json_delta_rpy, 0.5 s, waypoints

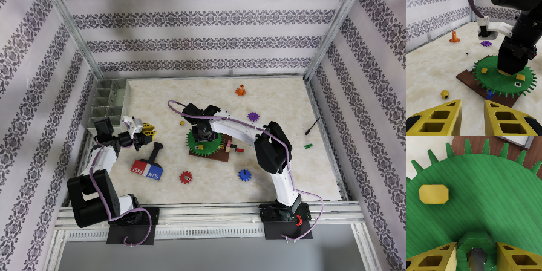R 315 14 86, 27 3 -96, 12 -99 0, 30. L 295 221 185, 46 -87 -20, -88 -47 1, 17. Camera -177 22 957, 50 0 -87, -2 -100 -1

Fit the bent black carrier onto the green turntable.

{"right": {"position": {"x": -8.0, "y": -1.2, "z": 15.4}, "rotation": {"roll": 0.5, "pitch": -0.1, "yaw": 0.2}, "grip": 0.48}, "left": {"position": {"x": 0.1, "y": -0.3, "z": 0.3}, "rotation": {"roll": 0.6, "pitch": -0.1, "yaw": 0.0}}}
